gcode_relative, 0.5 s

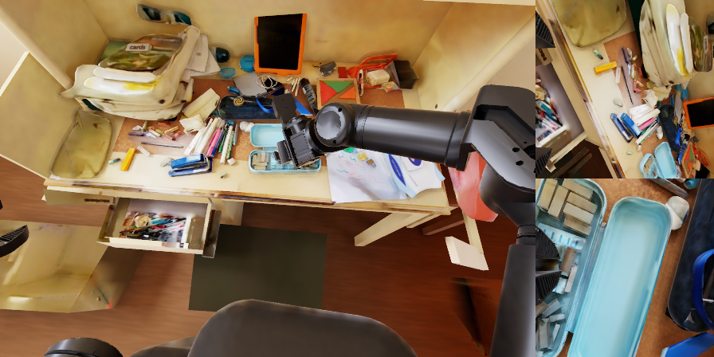R 519 -8 44, 31 13 -94, 39 -92 0, 11. L 262 539 201, 69 -43 -59, -50 -86 4, 94. Camera 148 19 714, 41 3 -91, 7 -100 0

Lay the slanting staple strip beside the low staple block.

T1 G91 G1 X2.7 Y31.9 Z-2.6 A-0.2 B0.5 C-20.5 S6.9
